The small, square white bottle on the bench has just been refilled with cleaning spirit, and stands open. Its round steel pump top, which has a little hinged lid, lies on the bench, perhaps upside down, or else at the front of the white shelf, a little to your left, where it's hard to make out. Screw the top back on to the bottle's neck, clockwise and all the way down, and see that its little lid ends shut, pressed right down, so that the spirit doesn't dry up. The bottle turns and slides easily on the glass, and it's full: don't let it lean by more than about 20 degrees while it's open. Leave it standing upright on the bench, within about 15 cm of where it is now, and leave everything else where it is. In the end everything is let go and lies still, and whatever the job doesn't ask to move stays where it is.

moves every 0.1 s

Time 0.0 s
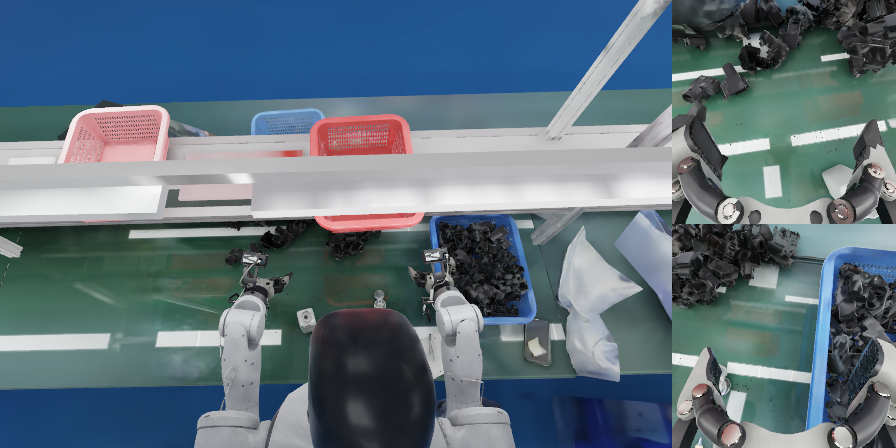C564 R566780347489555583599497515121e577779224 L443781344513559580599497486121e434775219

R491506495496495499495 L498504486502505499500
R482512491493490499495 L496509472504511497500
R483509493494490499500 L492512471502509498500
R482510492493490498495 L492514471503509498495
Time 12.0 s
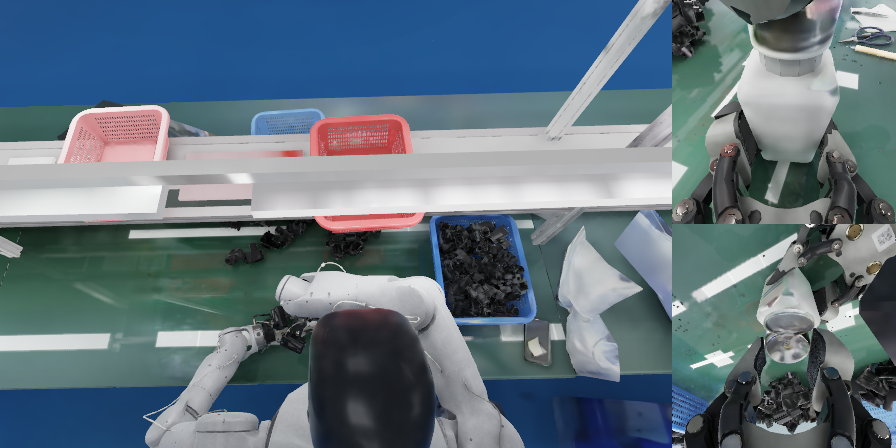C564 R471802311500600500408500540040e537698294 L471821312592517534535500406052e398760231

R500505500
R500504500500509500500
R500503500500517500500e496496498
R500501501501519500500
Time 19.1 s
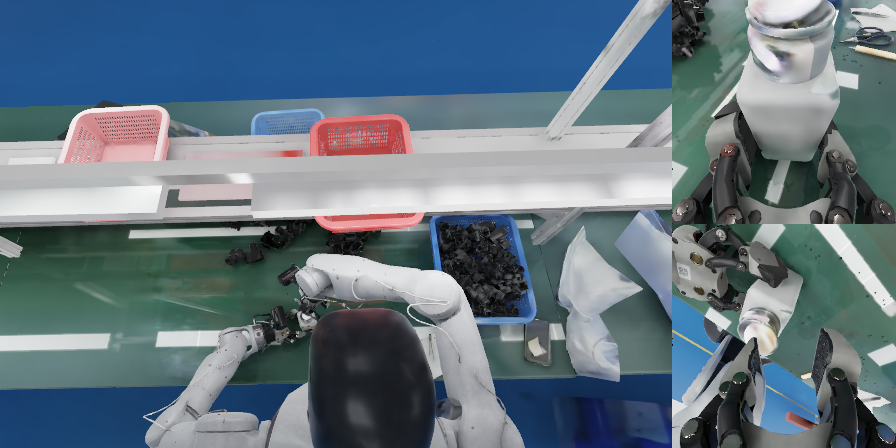C564 R476800316487599489572517567051e552707300 L471821312592517534535500406052e398760231

R503506497
R502507498
R502508497
R501506498
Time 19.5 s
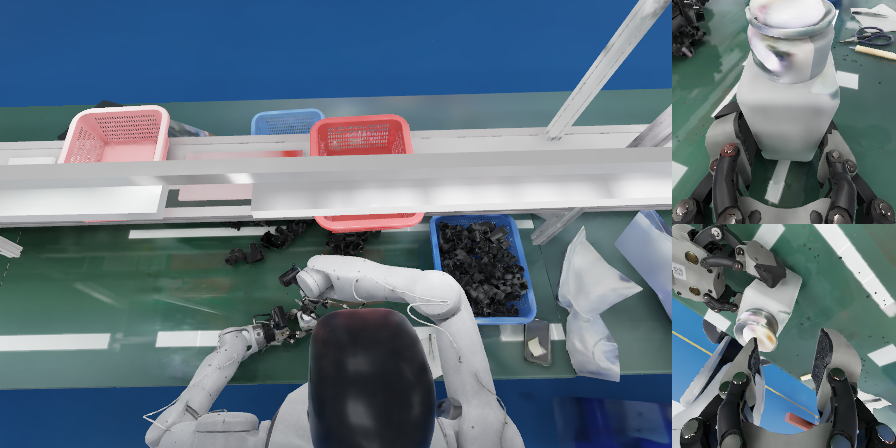C564 R476802316487599489572517567051e553708300 L471821312592517534535500406052e398760231

R501504498
R501504498
R501504498
R501504498
R501504498
R501503498
R501503498
R501503498
R501503498
R501503498
R501503498
R501503498
R503492498 L500500500500500500540
R506480497 L500500500500500500540
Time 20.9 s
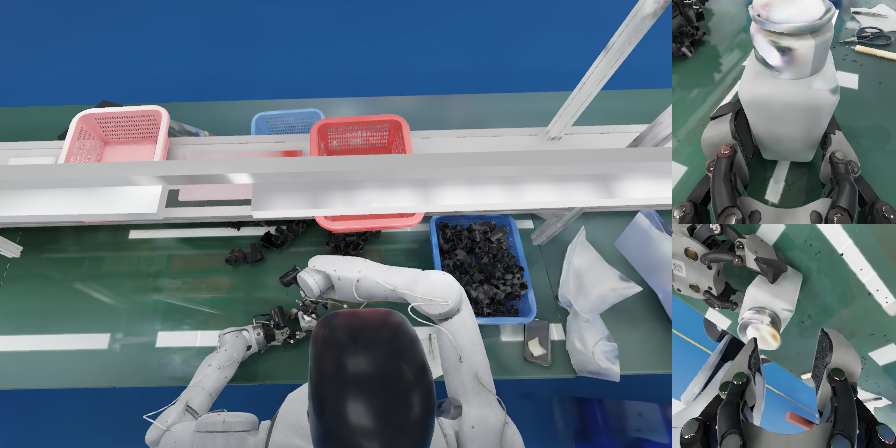C564 R477800315488599488572517567051e554707300 L471821312592517534535500406068e398760231

R512473499500500500509 L500500500500500500540
R517473501501500501509 L500500500500500500522
R524479500500500500514 L487496496500500500508
R527483499500500500509 L475493492e482484498
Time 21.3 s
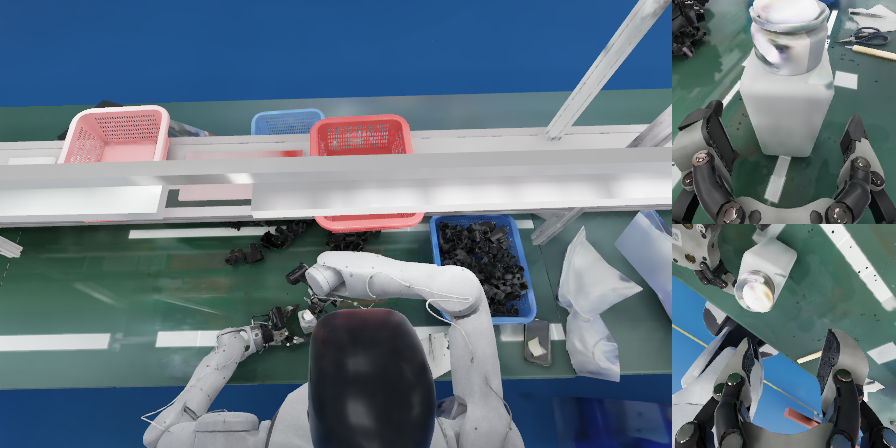C564 R484792314487598488572518567064e562701300 L468820311592517534535500406100e396758230

R526488499501501500512e530495499 L471491491e479481497
R523491500501501500508e527498498 L477491491
R518494498499500501505 L482491493
R511497499 L490495497
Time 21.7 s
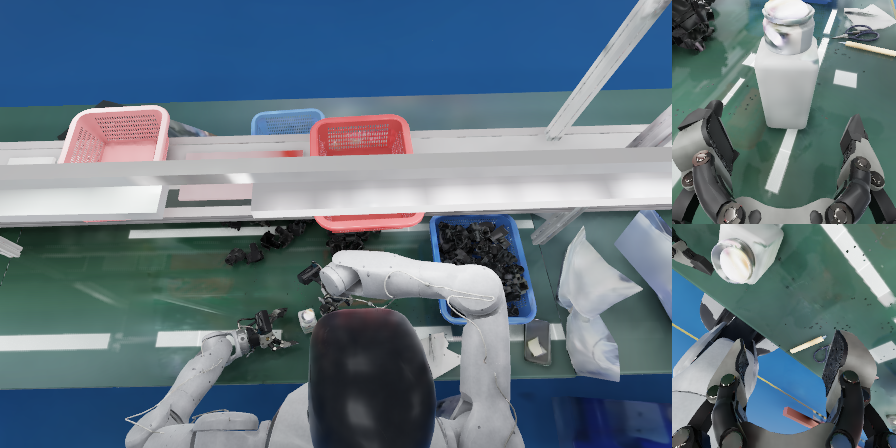C564 R492789313487598488572518567074e571700300 L460817307592518534535500406100e390752229

R510497501500500500506 L492495498
R510497500501500500506 L492493498
R510497500 L491493498
R508498501 L493494498
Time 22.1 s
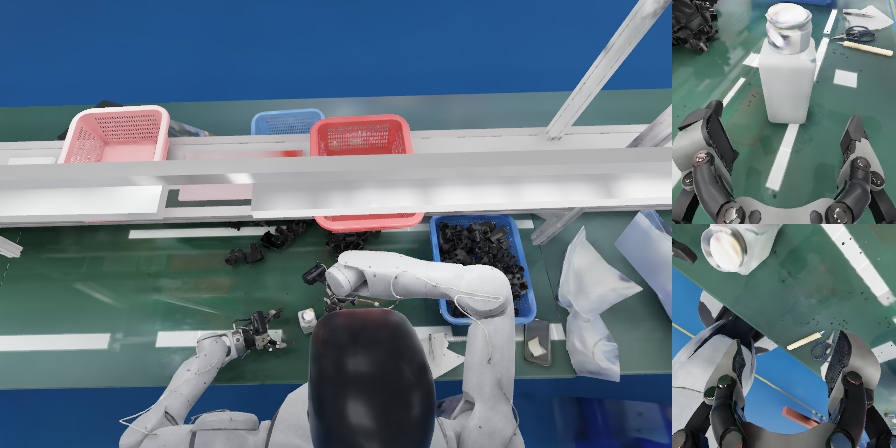C564 R496788313487598488572518567079e575699299 L457815306592518534535500406100e388750228

R508498501 L494495498e493491503
R507498501 L494495499e493491503
R507498501 L494495498
R507498501 L495495499
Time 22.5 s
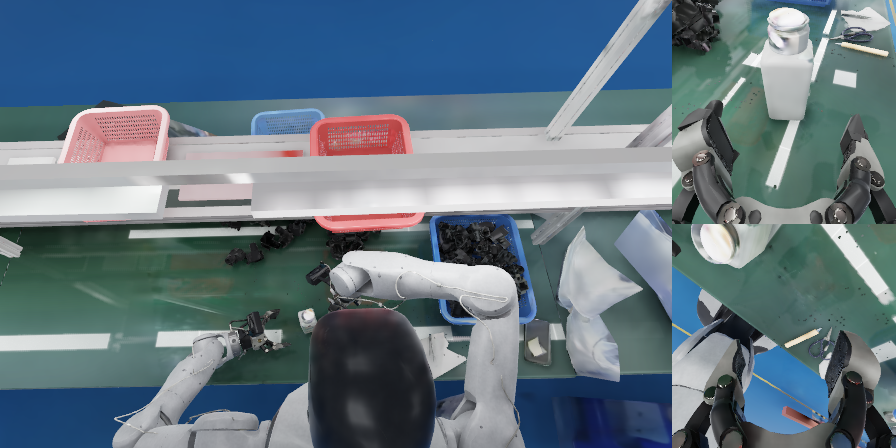C564 R498788312487598488572518567079e577698299 L454814305592518534535500406100e386747228

R504498501 L497497500
R502499502 L499498501
L499498501
hold
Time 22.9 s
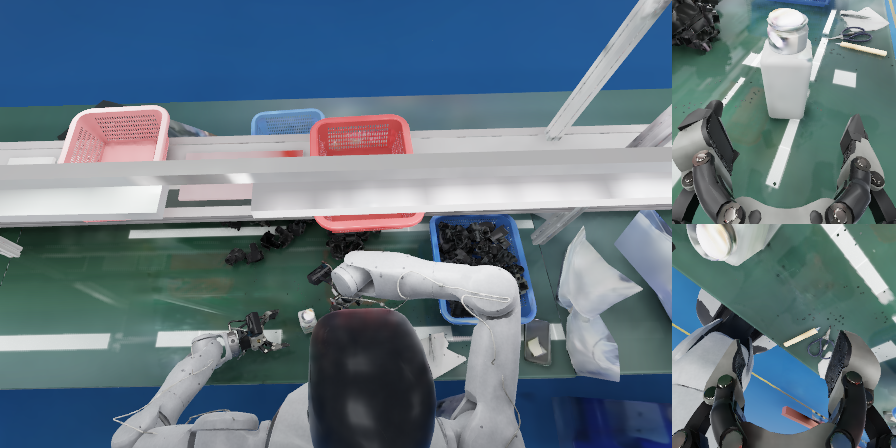C564 R499788312487598488572518567079e578698299 L454813305592518534535500406100e385747228

hold
hold
hold
hold
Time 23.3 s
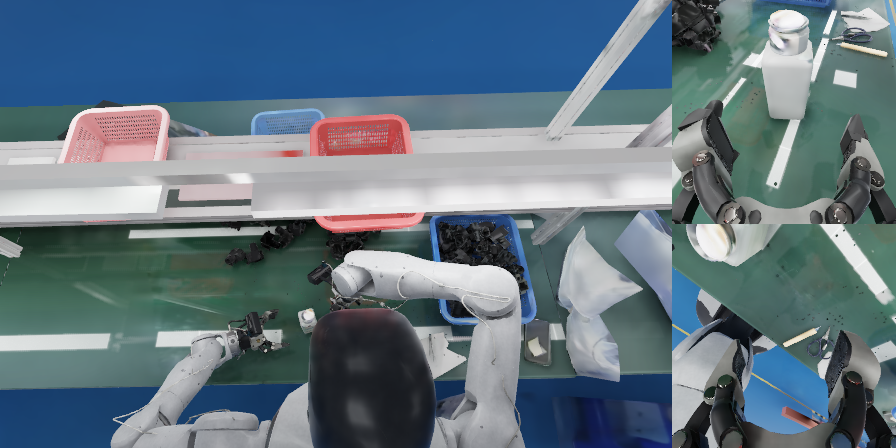C564 R499788313487598489572517567079e578698299 L454813305592517534535500406100e385747228

hold
hold
hold
hold
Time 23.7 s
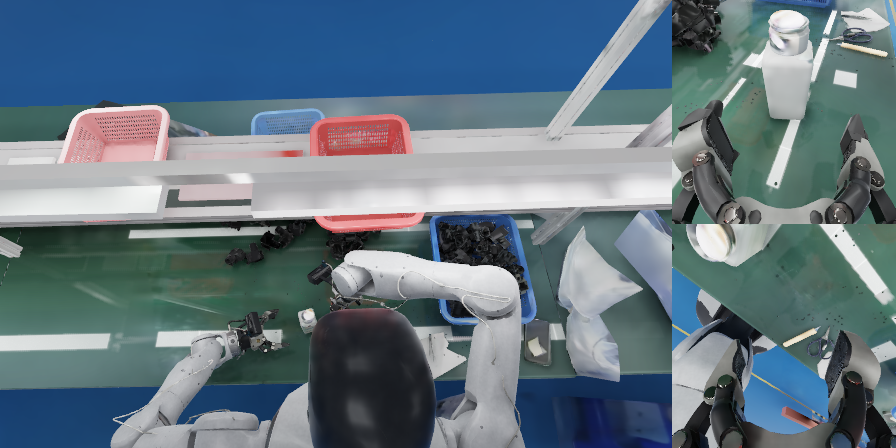C564 R499788313487598489572517567079e578698299 L454813305592517534535500406100e385747228

hold
hold
hold
hold
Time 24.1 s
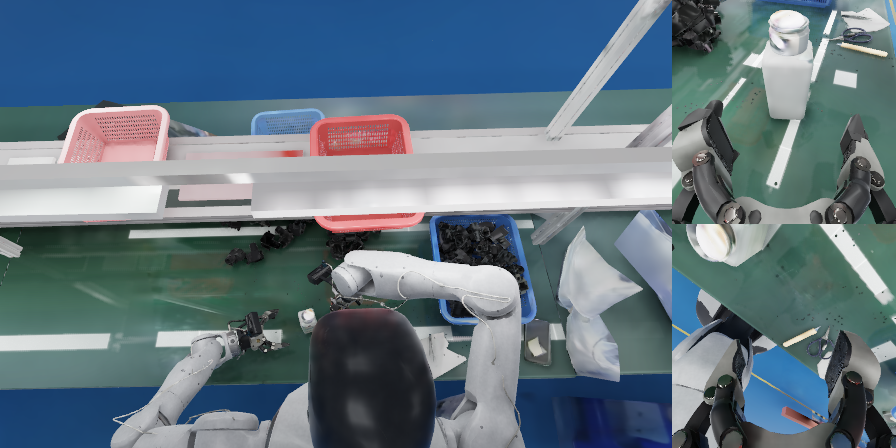C564 R499788313487598489572517567079e578698299 L454813305592517534535500406100e385747228

done
